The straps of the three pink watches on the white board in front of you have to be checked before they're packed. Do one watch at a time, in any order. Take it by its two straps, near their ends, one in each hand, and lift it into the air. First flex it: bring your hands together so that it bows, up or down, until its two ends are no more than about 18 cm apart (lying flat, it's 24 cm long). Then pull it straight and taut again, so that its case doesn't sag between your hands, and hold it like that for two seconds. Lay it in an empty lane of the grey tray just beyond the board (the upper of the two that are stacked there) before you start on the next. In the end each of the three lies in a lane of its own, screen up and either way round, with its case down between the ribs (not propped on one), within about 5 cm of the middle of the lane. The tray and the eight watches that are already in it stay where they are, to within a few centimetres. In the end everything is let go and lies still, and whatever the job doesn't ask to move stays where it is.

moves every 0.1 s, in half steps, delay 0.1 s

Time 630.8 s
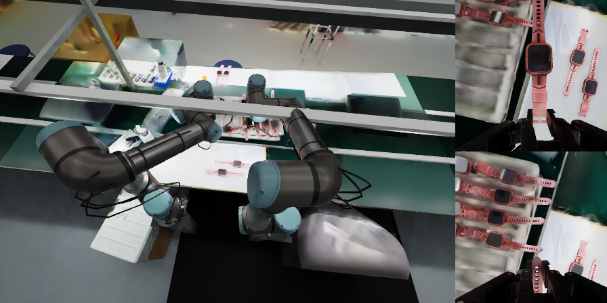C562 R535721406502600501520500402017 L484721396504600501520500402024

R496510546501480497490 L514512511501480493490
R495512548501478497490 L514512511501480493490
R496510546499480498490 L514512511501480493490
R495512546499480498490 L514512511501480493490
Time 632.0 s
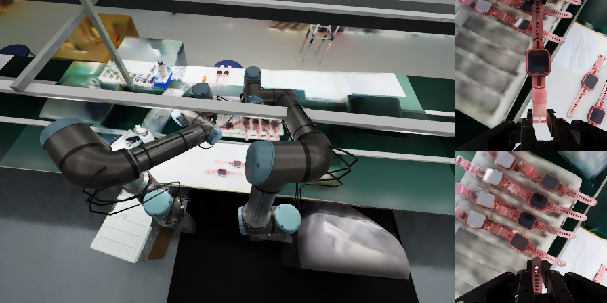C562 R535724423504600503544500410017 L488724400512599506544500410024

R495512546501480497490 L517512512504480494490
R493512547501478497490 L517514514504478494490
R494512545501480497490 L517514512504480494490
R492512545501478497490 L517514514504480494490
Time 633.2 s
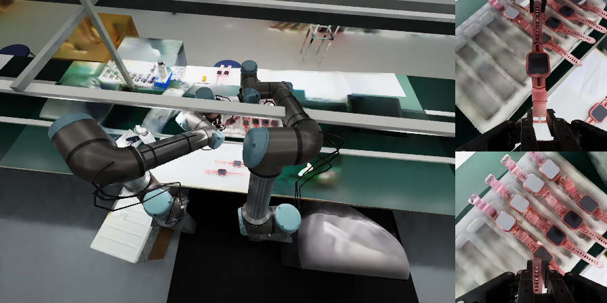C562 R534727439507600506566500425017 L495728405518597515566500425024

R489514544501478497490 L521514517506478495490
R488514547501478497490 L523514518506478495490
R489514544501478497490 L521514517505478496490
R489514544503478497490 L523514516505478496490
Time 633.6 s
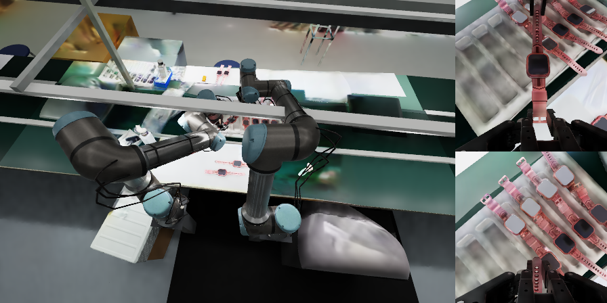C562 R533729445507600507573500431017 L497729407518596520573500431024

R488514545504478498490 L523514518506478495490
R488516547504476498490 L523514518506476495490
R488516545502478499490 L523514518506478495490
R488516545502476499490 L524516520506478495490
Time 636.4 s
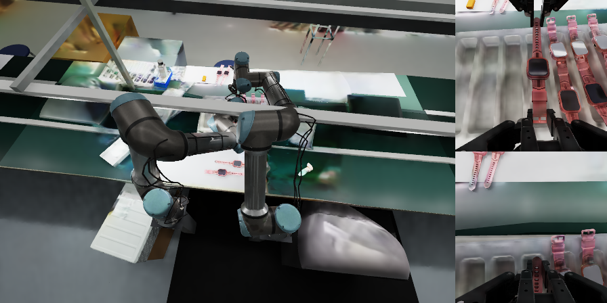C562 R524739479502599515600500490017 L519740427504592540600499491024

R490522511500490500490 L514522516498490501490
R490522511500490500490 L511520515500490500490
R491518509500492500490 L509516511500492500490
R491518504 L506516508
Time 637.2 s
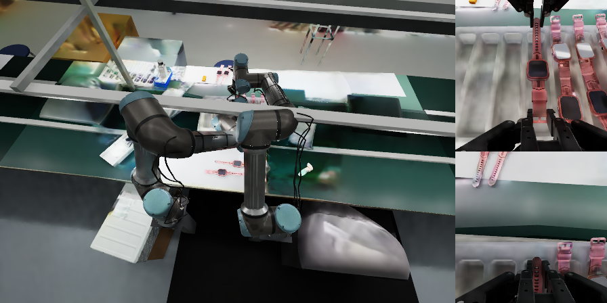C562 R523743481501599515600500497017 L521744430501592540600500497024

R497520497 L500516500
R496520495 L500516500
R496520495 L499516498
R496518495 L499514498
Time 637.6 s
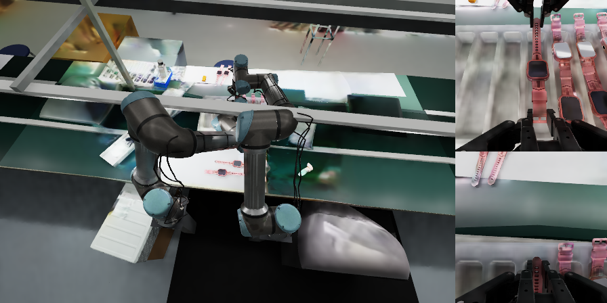C562 R523745481501599516600500497017 L521745431501592540600500497024

R497518497 L499514498
R497518497 L499514498
R497518497 L499514498
R497516497 L500514500
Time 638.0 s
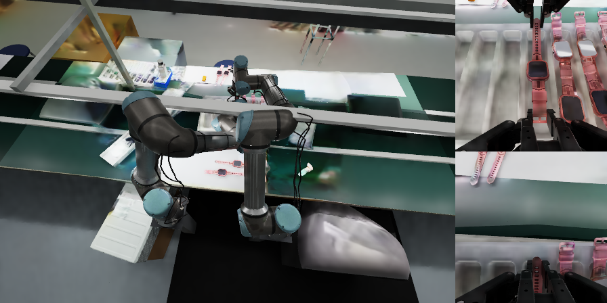C562 R523746481501599516600500497017 L521746431502592540600499497024

R497516497 L500514500
R497516497 L500514500
R497516497 L500512500
R496518495 L499512498
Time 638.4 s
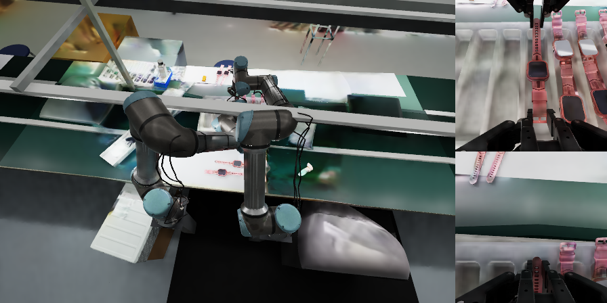C562 R523747481501599516600500497017 L521748431501592540600500497024

R496516495 L499512498
R497514497 L499510498
R497512497 L499510498
R497510497 L499508498
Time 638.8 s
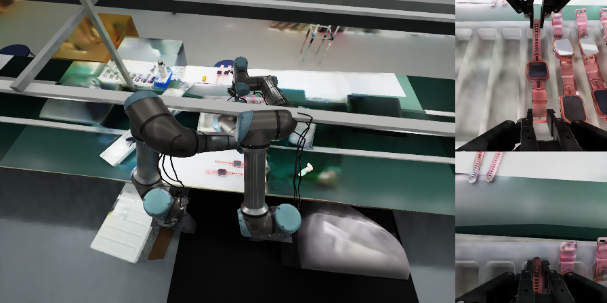C562 R523748481501599516600500497017 L521748431502592540600499497024

R497510497 L499506498
R497510497 L499506498
R497508497
R497506497
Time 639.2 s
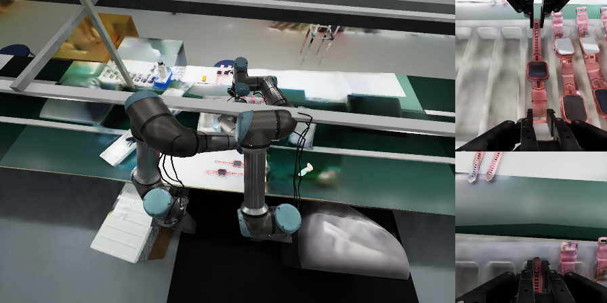C562 R523748481501599516600500497017 L521749431501592540600500497024

R497504499
hold
hold
hold
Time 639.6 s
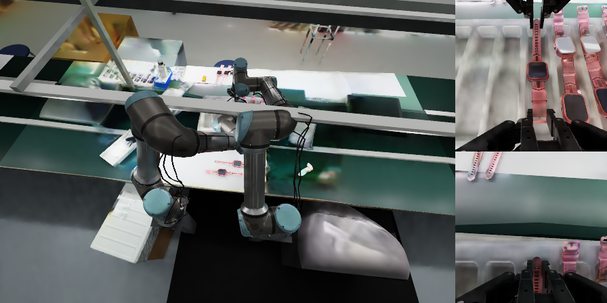C562 R522749480501599515600500497017 L521750431501592540600500497024

hold
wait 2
R500496500500500500528 L501498502500500500522
R500496500500500500528 L501496502500500500522
R500496500500500500528 L501496502500500500522
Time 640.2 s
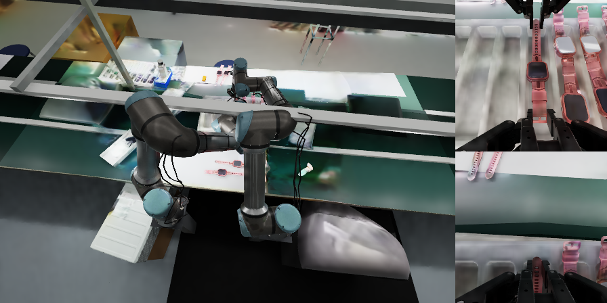C562 R522749480501599515600500497017 L521749431501592540600500497024

R500494500500500500528 L500494500500500500522
R500488500500500500523 L500488500500500500516
R501480502500500500508 L500482500
R504450494500504500500 L496460491501504502500
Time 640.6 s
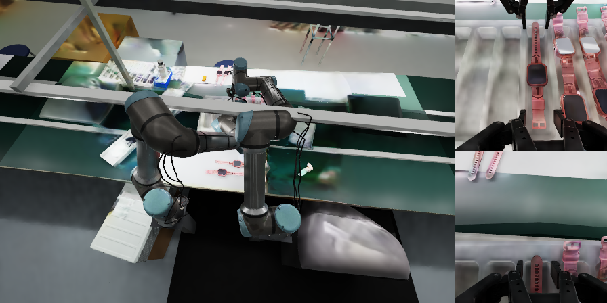C562 R522749480501599515600500498045 L521749431501592540600500497046

R508420488500506500500 L489440481499508503500
R517390470499514503500 L478418455496522506500
R528368455499522503500 L466404430494534507500
R540358434499532503500 L453396407492544510500
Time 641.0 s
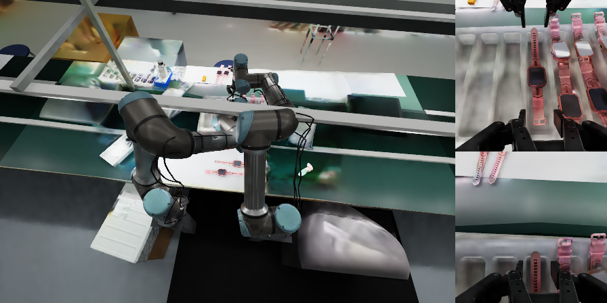C562 R522741479501599515600500495045 L520742429502592539600501494046

R549356414497540503500 L447394392492550510500
R553368404497544503500 L447400392490550511500
R556378400497546503500 L448406394492548510500
R549404414496538502500 L457426414493540508500
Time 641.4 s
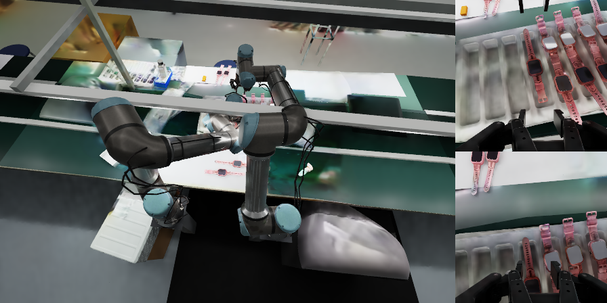C562 R527723470501599514598502480045 L515729417505593535597504475046

R541428431498530501500 L465442432494532507500
R530454454498520501500 L476464456495520504500
R520474471498512501500 L486480473497512503500
R512488483500508500500 L491492484499506503500
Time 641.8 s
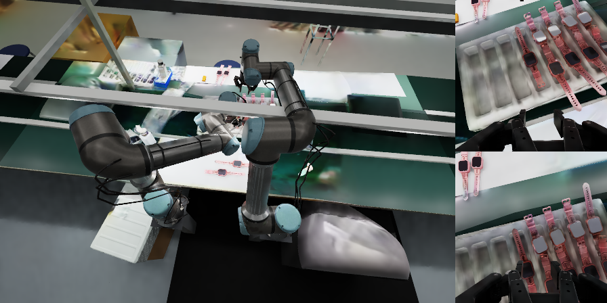C562 R532713461502599513595502467045 L510721409508594532592506461046

R507496492 L494498492
R505500496 L498500495
R504502498 L497502497
R504502498
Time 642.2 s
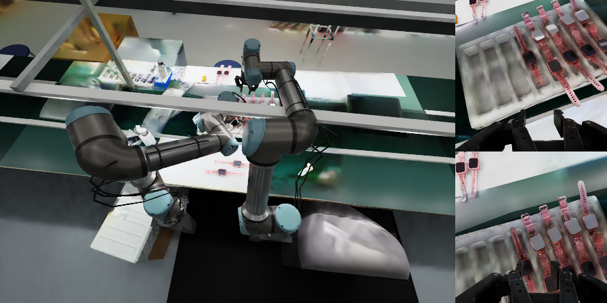C562 R533712460502599513594502465045 L510720407508595532591506459046

hold
L499504498498502501500
L499514492497510503500
L496528482496520506500
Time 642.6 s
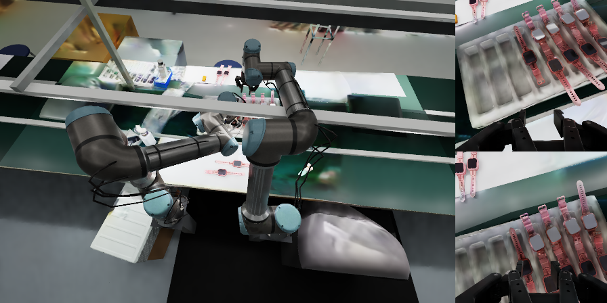C562 R533713460503599513594502465045 L510721407507595532591507459046

L490546469492534512500
L487564456491548515500
L481580443489562520500
L476592432486572522500
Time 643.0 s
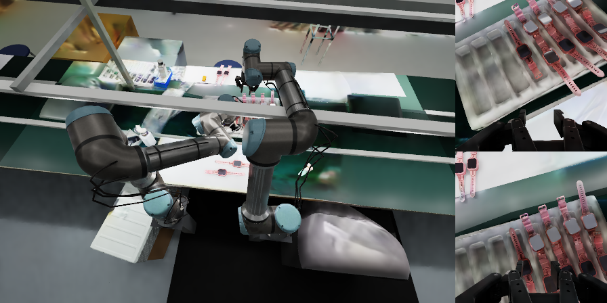C562 R533713460503599513594502465045 L508725404507596528585509448046

L471602421484582523500
L465608413482588523500
L460610406479594522500
L454610404479596522500
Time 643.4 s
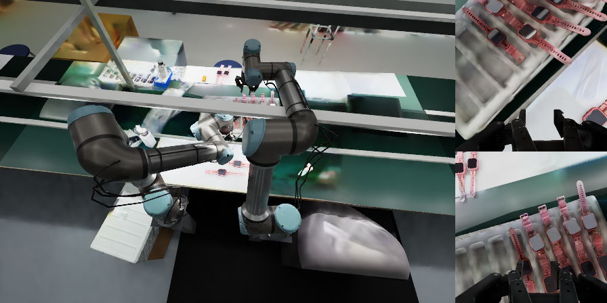C562 R533713460503599513594502465045 L505735396506598521566512426046

L452606403480596520500
L450598404479592516500
L450590409480588514500
L453578416481580511500
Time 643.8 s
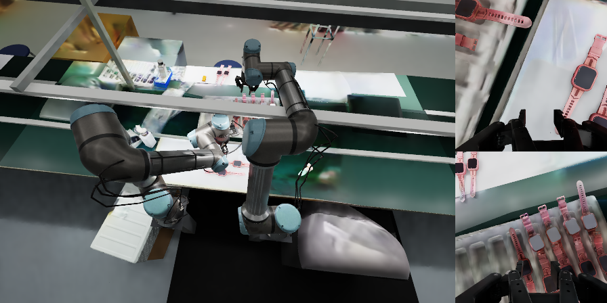C562 R533712460503599513594502465045 L499750383503599510526509404046

L458566427484568507500
L465554441487556506500
L474538457491540504500
L483524472495526502500
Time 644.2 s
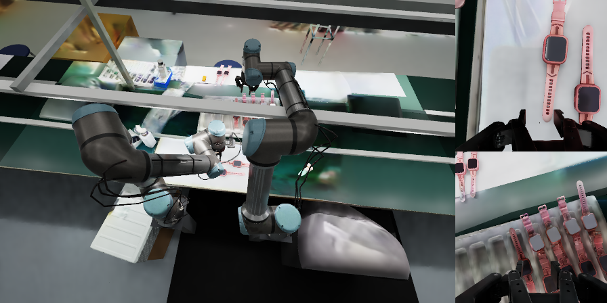C562 R533712460503599513594502465045 L494758374501600502496502400046

L491514484496514502500
L497508493498508501500
L500504496
hold
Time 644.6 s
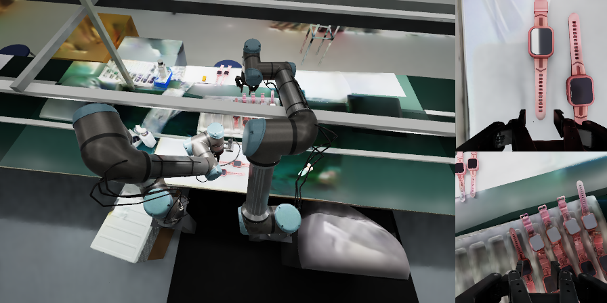C562 R533712460503599513594502465045 L492760371500600501488500401046

hold
R501502497498502501500
R506510484498508501500
R511522462497520503500
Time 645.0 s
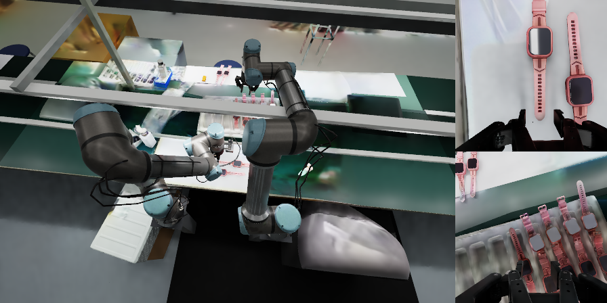C562 R533713460503599513593502464045 L492761371500600500487500401046

R521536435497534503500
R530548405498548505500
R536564376497560508500
R539580348495572509500
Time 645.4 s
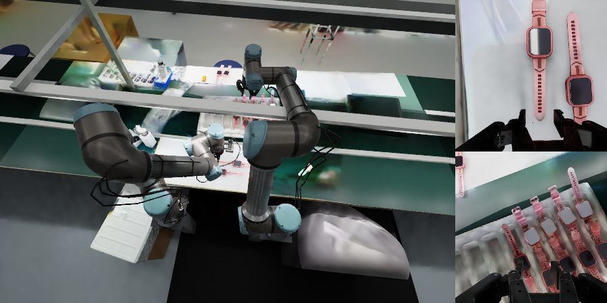C562 R535717453503599511588503453045 L492761371500600500487500401046

R542592321495580509500
R542604297493588510500
R539614276493594508500
R529588322496574506500
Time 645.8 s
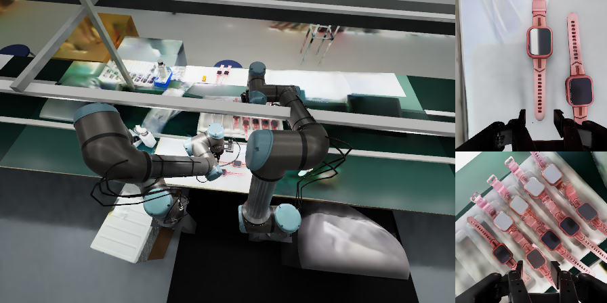C562 R539726436502600508573504431045 L492761371500600500487500401046

R525594313495576504500
R522596301495576504500
R520606282494582505500
R518610268494584505500
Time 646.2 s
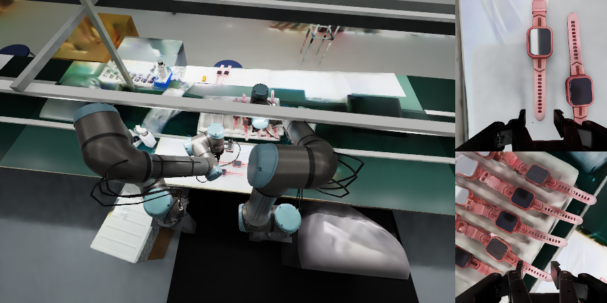C562 R543738413502600505545504411045 L492761371500600500487500401046

R512586319495566504500
R509582325495562504500
R505576335496558502500
R503574343496554502500
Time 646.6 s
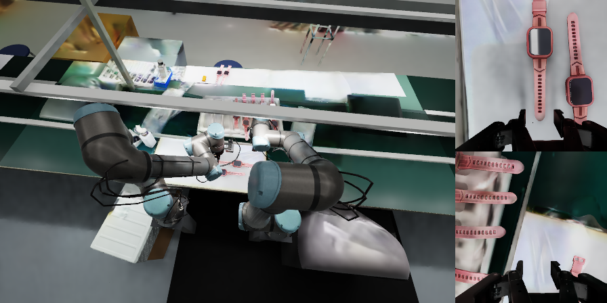C562 R545751386501600502512502401045 L492761371500600500487500401046

R502566359496548502500
R501550390498538501500
R500532428498524501500
R501518458500514500500
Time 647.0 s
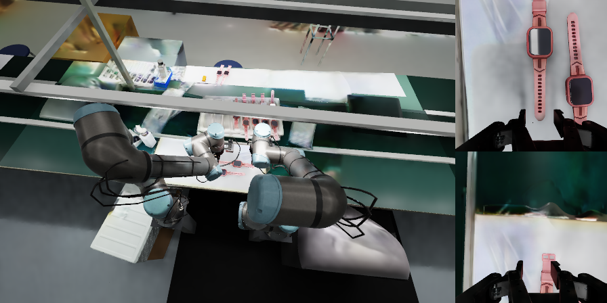C562 R545759369500600500492500400045 L492761371500600500487500401046

R501510478500508500500
R501504488
R502502495
hold
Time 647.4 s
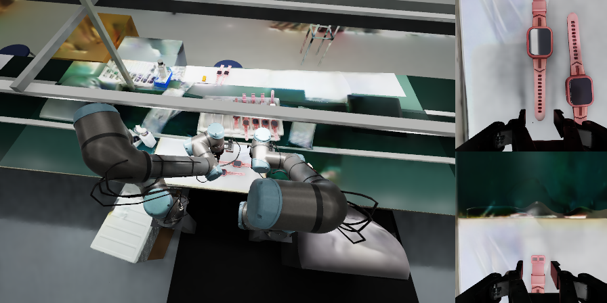C562 R545760365500600500488500401045 L492761371500600500487500401046

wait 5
R500502500 L500502500
R500504500 L500504500
R500506500 L500506500
R499508498 L500508500
R499508498 L497508499
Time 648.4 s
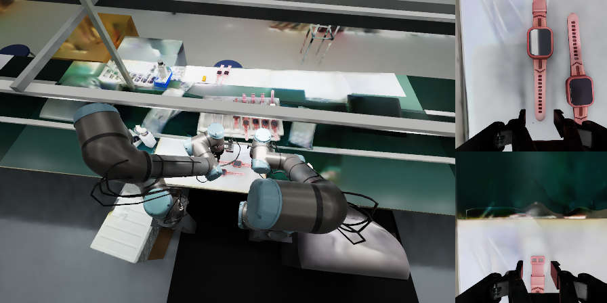C562 R545761365500600500487500401045 L492761371500600500487500401046

R499510498 L497508499
R499510498 L497508499
R499508498 L497508499
R499508498500500500490 L499510498498500501484
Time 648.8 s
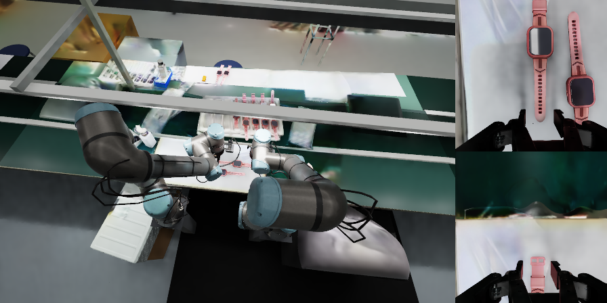C562 R545762365500600500487500401045 L492761371500600500487500401046

R499508498498500501490 L499510498498500501484
R499508498498498501490 L499510498498500501484
R502510499 L499510498
R502510499 L499510498
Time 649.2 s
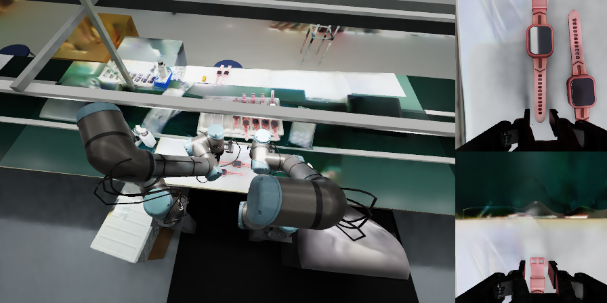C562 R545763364500600500487500401037 L492762371500600500487500401031

R502508499 L499508498
R499508498 L499510498
R499508498 L499510498
R499508498 L498510496
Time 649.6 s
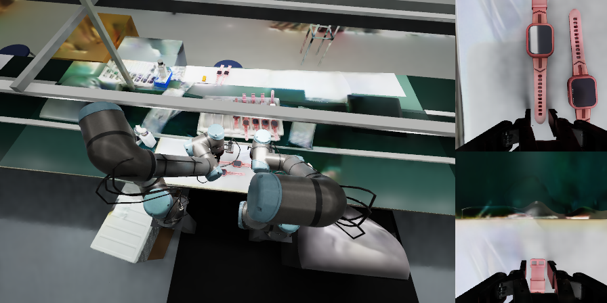C562 R545763365500600500488500401035 L492763371500600500487500401030

R499508498 L498508496
R499508498 L499508498
R499508498 L499508498
R499508498 L499508498
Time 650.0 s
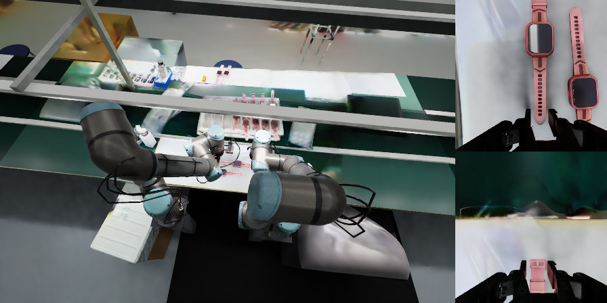C562 R545764364500600500488500401035 L492764371500600500487500401030

R499506498 L499506498
R500506500 L499506498
R500504500 L499506498
R500504500 L499506498
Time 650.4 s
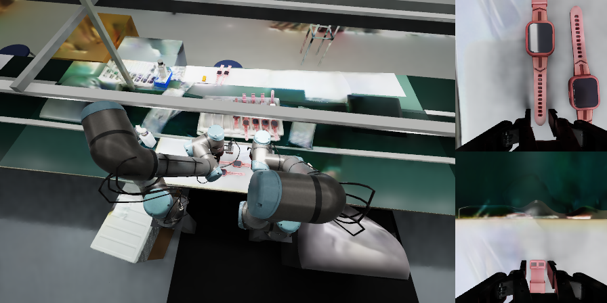C562 R545765364500600500488500401035 L492765371500600500487500401030

R499504498 L499504498
R499504498
L500502500
hold
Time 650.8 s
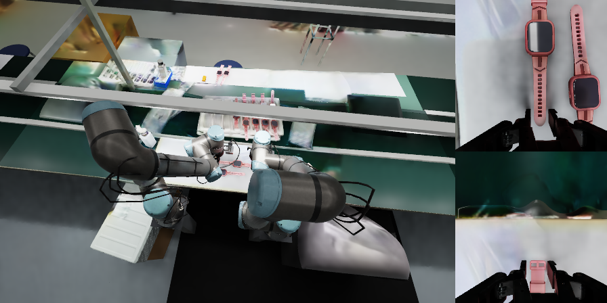C562 R545765364500600500488500401035 L492765371500600500487500401030

hold
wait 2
R500500500500500500464 L500500500499498498470
R500500500500500500464 L500500500499498498470
R500500500500500500464 L500500500499498498470
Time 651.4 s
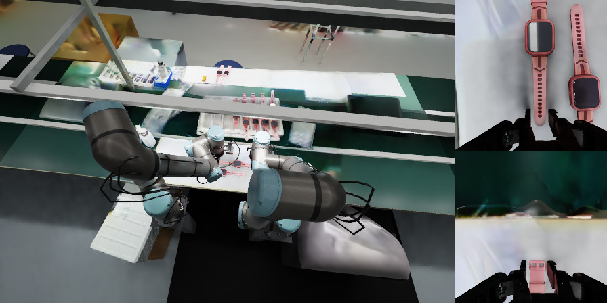C562 R545766364500600500488500401035 L492766371500600500487500401030

hold
R500500500500500500475 L500500500500500500483
R500500500500500500475 L500500500500500500483
R500500500500500500475 L500500500501500502483
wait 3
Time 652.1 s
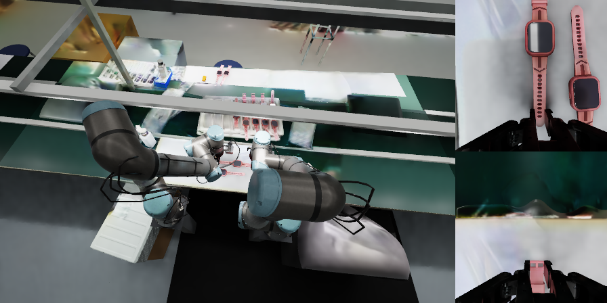C562 R545766364500600500488500401024 L492766371500600499488499401017

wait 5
R498486501 L502486499501500497490
R497472503501500502490 L503474501
R489444534502490504490 L505446511499490494490
R481420564502478505490 L509422520501478493490
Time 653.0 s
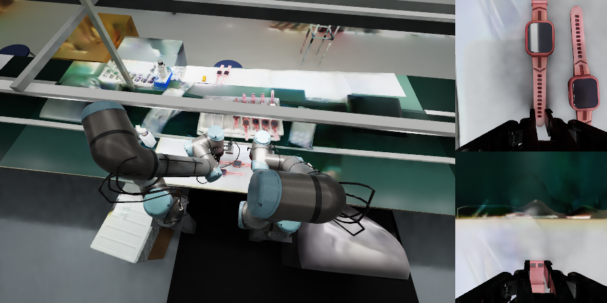C562 R545765364500600499488499401024 L492765371500600500488500401017

R470400593501466508490 L515400533500468491490
R460388615502458510490 L518388540500458489490
R453382624500452511490 L522382549500454489490
R446378628500450509490 L527378556500450489490
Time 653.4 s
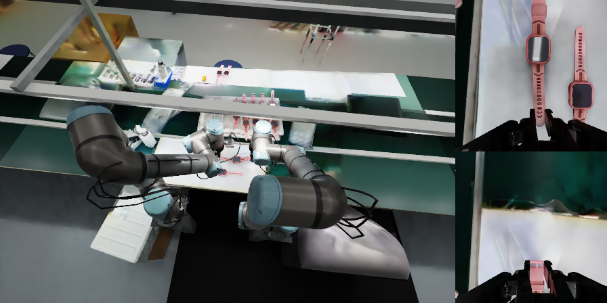C562 R542754374497600500500500400024 L494754374503600500500500400017

R455406599501460506490 L522406545501460493490
R456416588501464506490 L522416543501464493490
R458424578501466506490 L521424541501468493490
R467444559500474504490 L517442532502476495490
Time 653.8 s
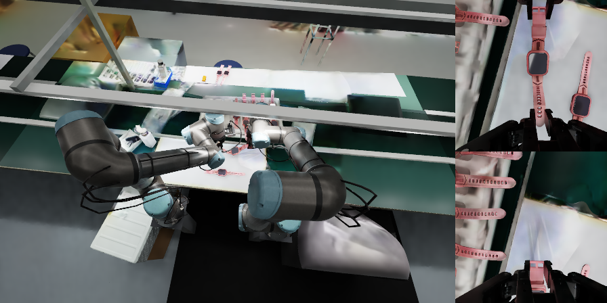C562 R537742387494600499518500402024 L496742380506600501518500402017

R476462539499482503490 L513460523500484496490
R485478524499490503490 L508476514501490497490
R492488512 L505486506
R494494507 L503492503
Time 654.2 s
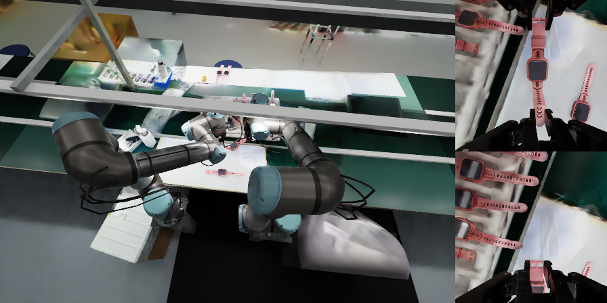C562 R534737392493600498526500403024 L498737383508600502526500403017

R497496503 L503494503
R497498503 L501496502
R498498501
hold
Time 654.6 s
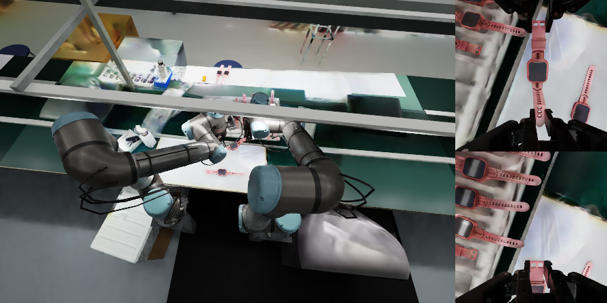C562 R534736393492600498527500404024 L498736383508600502527500404017

R504488514501494497490 L493488503499496503490
R509476529503490497490 L486478508497490503490
R516458554503480492490 L477458513496482506490
R520444574503474492490 L468444517497474508490
R522432591504470489490 L464432518496470511490
